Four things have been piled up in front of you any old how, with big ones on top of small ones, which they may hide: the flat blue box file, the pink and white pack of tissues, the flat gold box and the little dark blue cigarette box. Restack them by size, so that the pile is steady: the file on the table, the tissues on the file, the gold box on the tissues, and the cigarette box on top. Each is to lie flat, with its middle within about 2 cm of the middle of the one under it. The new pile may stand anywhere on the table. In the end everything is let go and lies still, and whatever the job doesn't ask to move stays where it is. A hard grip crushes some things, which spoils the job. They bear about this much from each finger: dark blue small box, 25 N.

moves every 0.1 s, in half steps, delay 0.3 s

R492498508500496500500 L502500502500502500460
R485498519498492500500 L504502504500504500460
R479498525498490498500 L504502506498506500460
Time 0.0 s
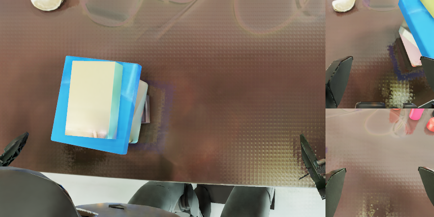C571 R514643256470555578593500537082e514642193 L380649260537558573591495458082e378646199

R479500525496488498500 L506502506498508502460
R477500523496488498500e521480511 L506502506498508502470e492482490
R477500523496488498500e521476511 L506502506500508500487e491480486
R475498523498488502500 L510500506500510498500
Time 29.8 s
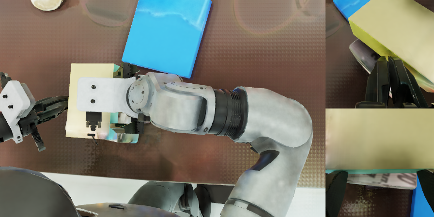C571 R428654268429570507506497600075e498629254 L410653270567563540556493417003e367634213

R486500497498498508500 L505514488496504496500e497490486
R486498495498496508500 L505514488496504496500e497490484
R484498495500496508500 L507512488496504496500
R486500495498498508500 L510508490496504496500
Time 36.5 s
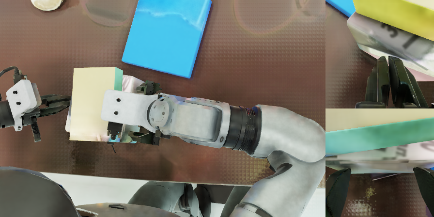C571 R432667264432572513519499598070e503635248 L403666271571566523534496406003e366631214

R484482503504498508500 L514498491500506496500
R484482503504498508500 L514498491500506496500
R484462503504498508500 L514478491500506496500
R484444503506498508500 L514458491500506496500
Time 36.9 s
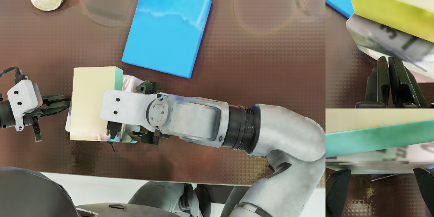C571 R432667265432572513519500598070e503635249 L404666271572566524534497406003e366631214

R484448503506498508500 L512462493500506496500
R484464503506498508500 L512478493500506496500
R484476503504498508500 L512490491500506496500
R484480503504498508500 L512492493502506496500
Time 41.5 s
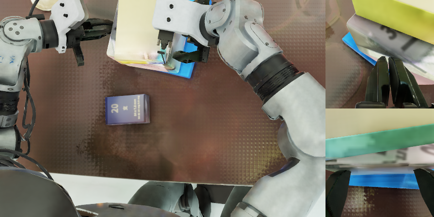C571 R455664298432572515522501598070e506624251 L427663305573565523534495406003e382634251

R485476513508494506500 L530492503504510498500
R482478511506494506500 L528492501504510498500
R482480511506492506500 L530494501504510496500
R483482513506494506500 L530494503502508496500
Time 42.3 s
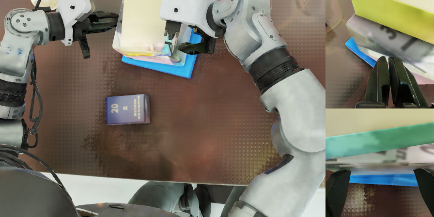C571 R457665301432572515522501598070e505624252 L429665308573565523534495406003e385634254

R478484505506494506500 L528496497504510498500
R478486505506494506500 L528498497502510496500
R478486505506494506500 L528496497502510496500
R478488503506492506500 L528498495502510496500
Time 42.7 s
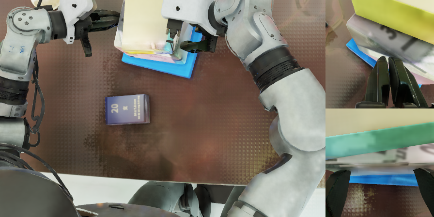C571 R457666302432572515522500598070e504624253 L430665309573565523534495406003e386635254

R478488503506492506500 L528498495504510498500
R478490503504494506500 L528498495504510496500
R478490501504494506500 L530498495502510496500
R480492501504494506500 L530500493502510496500
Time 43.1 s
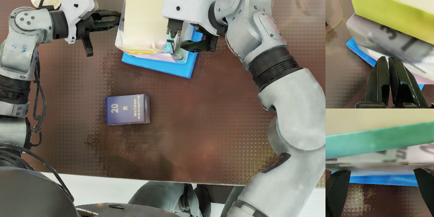C571 R457667303432572515521499598070e504624253 L430666310573565524535495406003e387635254

R478490499504494506500 L530500493500510496500
R478488499504494506500 L528498493502510496500
R478488499502494504500 L528498491500510498500
R478488499502494506500 L528498491500510498500
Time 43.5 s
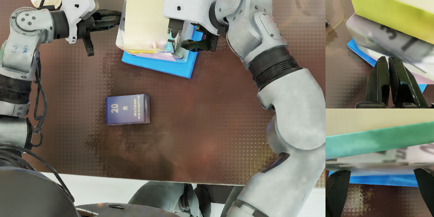C571 R457667303432571516521499598070e503625253 L430667310573564524534496406003e387635254

R478488499502494506500 L528498491500510498500
R478486499504494504500 L528498491500510498500
R478486499504494504500 L528498491500510498500
R478486497504494504500 L528498491500510498500
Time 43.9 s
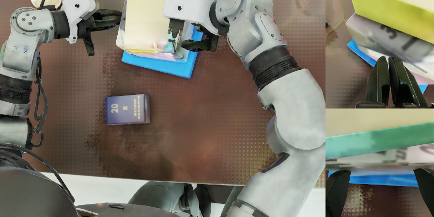C571 R457667303432571516522499598070e503625253 L430667310573564524534496406003e387635254

R490488498502496504500 L516498493500508500500
R500492498502496502500 L504500496500506500500
R508494496502498500500 L494500498500504502500
R518496497500500498500 L486500503500502504500
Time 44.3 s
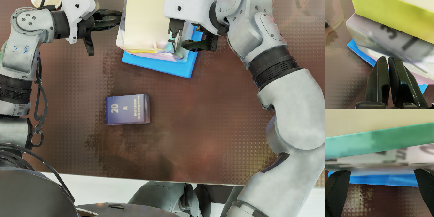C571 R457667303432571516522499598070e503625253 L430667310573564524534497406003e387635254

R520498497 L484500507500498506500
R520498497 L484500497502500506500
R522498497 L487498485502504506500
R520496495 L491498474502508504500
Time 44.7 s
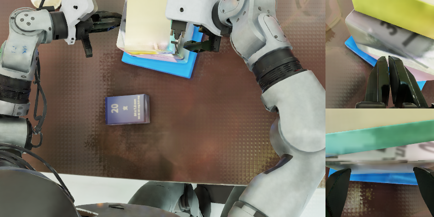C571 R459667303431571516520498598070e504625252 L429668309573564522533495406003e386635254

R516496493 L497494474504508504500
R516494493 L497492474504508502500
R516494493 L497492476504508502500
R516492493 L497492476504508502500
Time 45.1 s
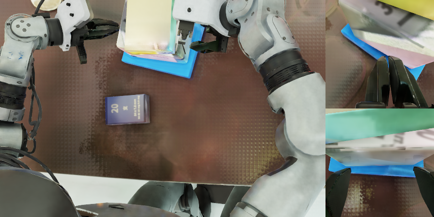C571 R462667302432572516521498598070e506624251 L425670305571567520531495405003e383636251

R512492495 L499492482504508502500
R512492495 L501492480504508502500
R514494495500502500500 L501494478504508502500
R518494493 L501494474504508502500
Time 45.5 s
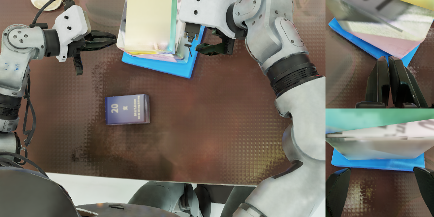C571 R464667301432572516521498598070e508624250 L423670300571568516527495404003e380636247

R516492493 L503494474504508502500
R516492493 L503494474504508502500
R516492495 L501494474504506502500
R516492493 L501494474504506502500
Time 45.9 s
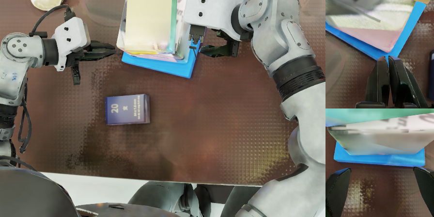C571 R467666300432572516521498598070e510624249 L423671294571569513522495403003e377636244

R516492495 L501496476504506502500
R516492493 L503496476506508502540
R514492493 L503496476506508504540
R516492493 L503494476506508504540
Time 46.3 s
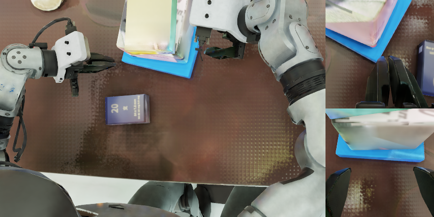C571 R469666299433572516521498598070e512623247 L422672289570570510519494402003e375635241

R516492493 L503496476504506502540
R516492495 L503498474504506502533
R516492493500504502500 L503496474504506502517
R516494493 L503496478506506502505
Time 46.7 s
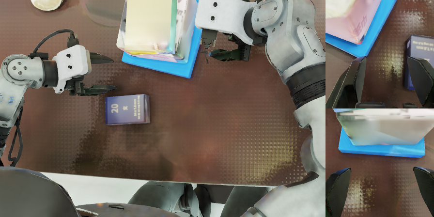C571 R471665297432572516521498598070e513623246 L422673282569572506514495401064e372635237

R514494495 L503496480506506502500e495504484
R510492500 L503496486504506502500
R512492497 L500496490506504504500
R514494495 L497498488504504504500
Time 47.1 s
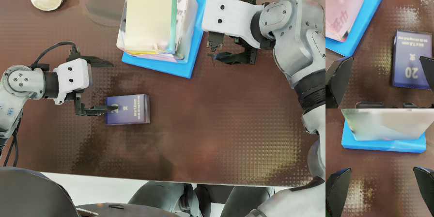C571 R473665296432572516522498598070e515622244 L422673277569572504511495401080e370634234

R512494495 L497500488504504504500
R510494498 L498498492506504502500
R510494498 L498498492506502502500
R510494498 L498498492
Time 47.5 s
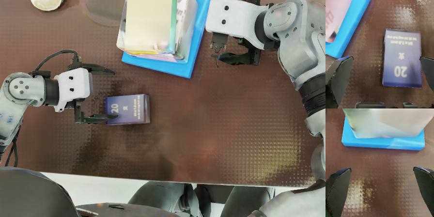C571 R475665296432572517522498598070e516622243 L422673273568573502508495400080e370634232

R510494498 L500496494504502502500
R510494498 L502496496
R510494498 L500498496504504502500
R508494498 L500500496
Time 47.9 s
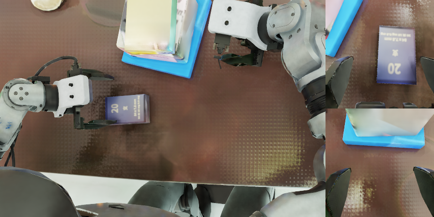C571 R476664295432571517522498598070e516622243 L421674271568574502507496400080e369633230

R508496498 L500498496
R508496500 L498498498
R508496500 L498498498
R510496500 L500498498504502500500
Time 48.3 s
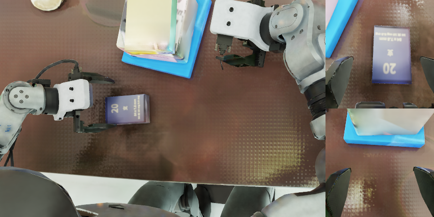C571 R476664294432571517522498598070e517622242 L421674269567574500505496400080e368633229

R510494500 L500498498
R510494500 L500498498
R510496500 L500498498502502502500
R508496498 L500498498
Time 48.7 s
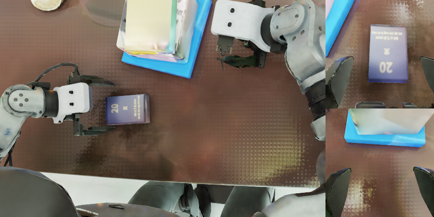C571 R477664294432571517521498598070e517622242 L421674268567574500505496400080e368632228

R508496500 L500500498
R508494500 L500500496502502502500
R508496500
R508496500
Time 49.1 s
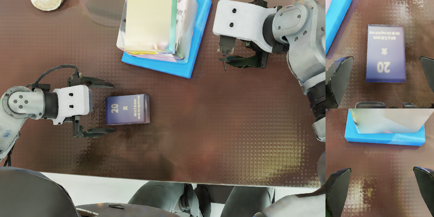C571 R477664294432571517522498598070e517621242 L421674266567574499503496400080e368632227

R504496500
hold
hold
hold
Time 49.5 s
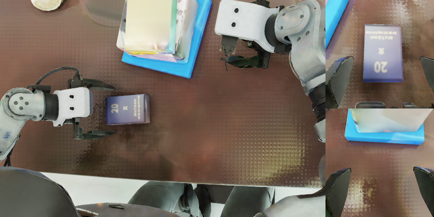C571 R478663294432571517522498597070e518621241 L421674266567574499503496400080e367632227

hold
L504512502
L510522502
L512530499
L510530500
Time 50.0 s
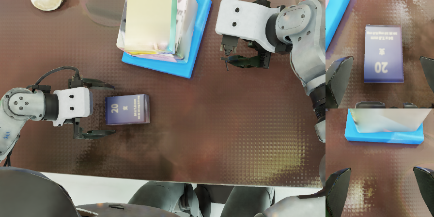C571 R478663294432571517523498597070e518621241 L421674266567574499503497400080e368632227

L510528500
L510526500
L510524498
L510522500
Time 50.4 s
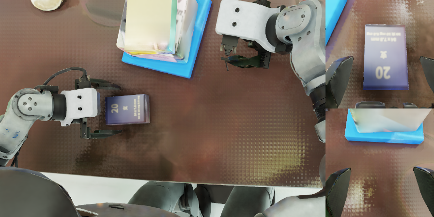C571 R478663294432571517523498597070e518621241 L423678267567574500503498400080e369635228

L508520500
L508518500
L506516498
L506512498
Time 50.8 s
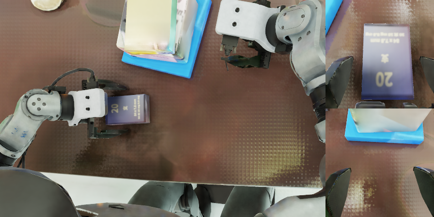C571 R478663294432571517523498597070e518621241 L425682267567574500503497400080e370637228

L504508498
L504504498
L504502498500500500494
L502502498500500500494
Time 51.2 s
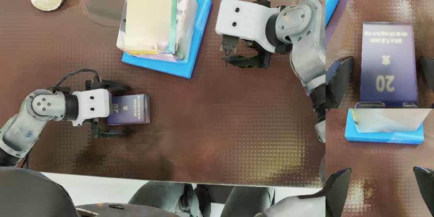C571 R478663294432571517523498597070e518621241 L426683267567575500503497400080e371638229

L502502498500500500488
L502502498500500500488
L502502498500500500488
L500500498500500500488
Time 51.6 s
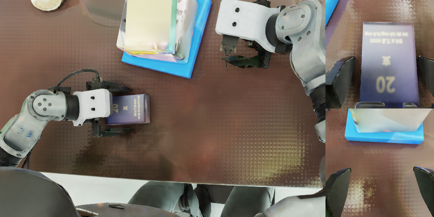C571 R478663294432571517523498597070e518621241 L426684267566575500503498400072e371638229

L500500498498500500488
L500500500500500500488
L500500500500500500488
L500500500500500500494
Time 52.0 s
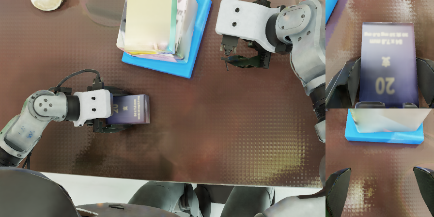C571 R478663294432571517523498597070e518621241 L426684267567575500503498400057e371639229

L500500500500500500494
L500480500500500500494
L500460500500500500504
L500464502
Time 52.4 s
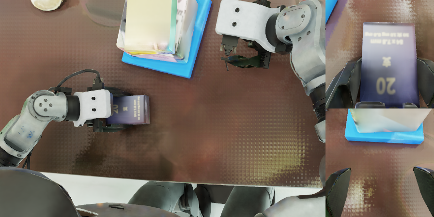C571 R478663294432571517523498597070e518621241 L426684267566575500503498400056e371638229

L502478502
L502492502
L500494502
L500496502
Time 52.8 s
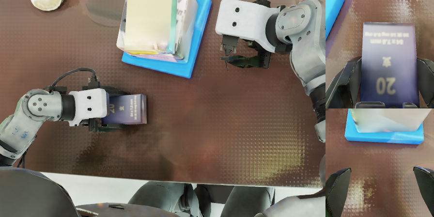C571 R478663294432571517523498597070e518621241 L426680266566575500503498400056e370636229

L500496504
L500496502
hold
hold
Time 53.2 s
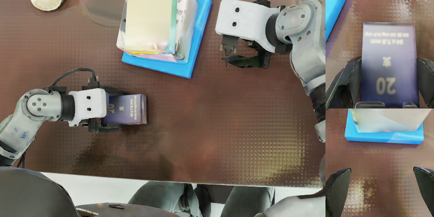C571 R478663294432571517523498597070e518621241 L426679266566575500503498400056e370636229

hold
hold
L509468514
L515434527
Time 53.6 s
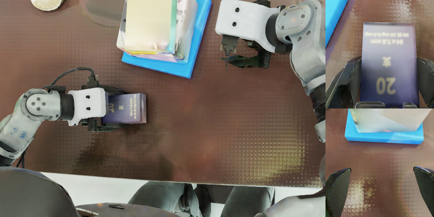C571 R478663294432571517523498597070e518621241 L426679267566575501503498400056e370636230

L522414537498498500500
L520414533494494500500
L519416531494494500500
L521418529494496500500
L520436533492496502500
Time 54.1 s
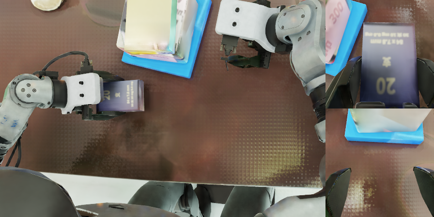C571 R478663294432571517523498597070e518621241 L430664274567575503503501400056e372632238

L518452535492494502500
L513476531492494502500
L511488530494494502500
L511492532496494502500
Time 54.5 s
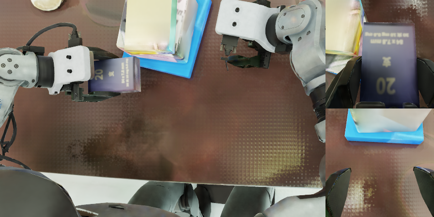C571 R478663294432571517523498597070e518621241 L434650279567574502503500400056e376627248

L511490532
L511494532
L512496534
L516498535
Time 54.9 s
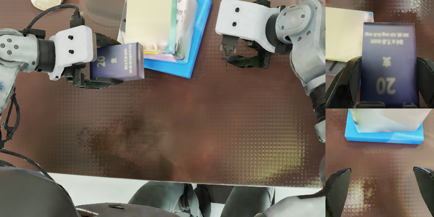C571 R478663294432571517523498597070e518621241 L437647284567575501505497400056e380625253

L516498535
L509498528
L509500530
L513500531504498500500
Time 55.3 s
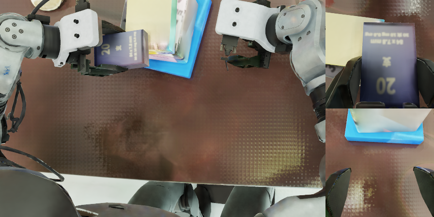C571 R478663294432571517523498597070e518621241 L439647288566575501506496400056e384624256

L518502535
L516502535
L516500535
L514500533502496502500
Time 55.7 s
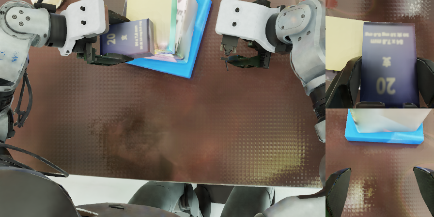C571 R478663294432571517523498597070e518621241 L442647293567574501506496400056e387623259

L511500532
L511500530
L509500524
L509500522
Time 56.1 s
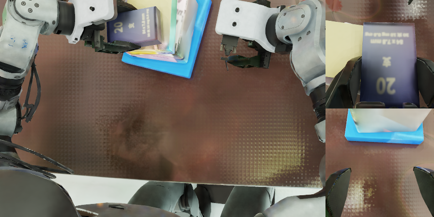C571 R478663294432571517523498597070e518621241 L444648297567574502507496400056e391623261

L509500520
L509500520
L509500518
L509500518
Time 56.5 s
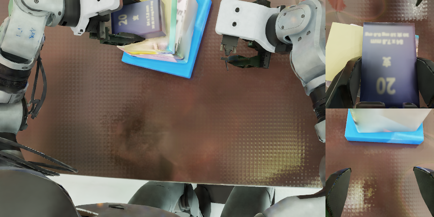C571 R478663294432571517523498597070e518621241 L446649301567574502508495400056e394623262

L509498516
L507498514e506486504
L507498512e504486504
L506496510
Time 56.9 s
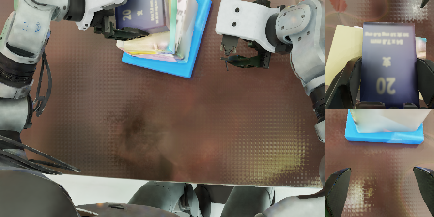C571 R478663294432571517523498597070e518621241 L447650303567574502508495400056e396622263

L506498508
L506498506
L506500504
L506502504
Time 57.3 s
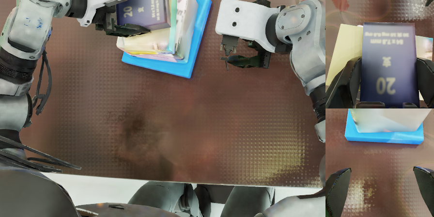C571 R478663294432571517523498597070e518621241 L447651304566575502509496400056e397621264

L506504504
L506504504
L504504504
L504504504502498500500
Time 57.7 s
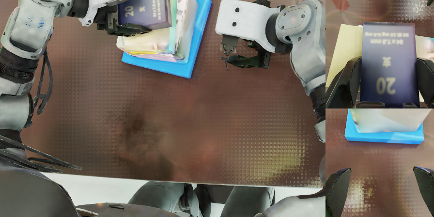C571 R478663294432571517523498597070e518621241 L447652304566575503508496400056e397622264

L504504504
L504504504
L504500502
L504500502
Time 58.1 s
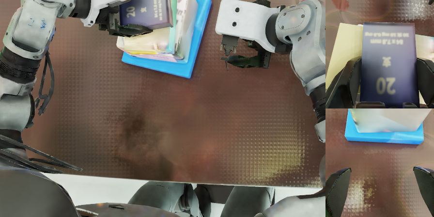C571 R478663294432571517523498597070e518621241 L447653305566575503509496400056e397622264

L504500502
L504500502
L504500502
hold
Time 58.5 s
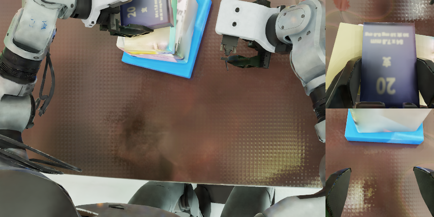C571 R478663294432571517523498597070e518621241 L448653305567575503509497400056e397623263

hold
hold
hold
hold
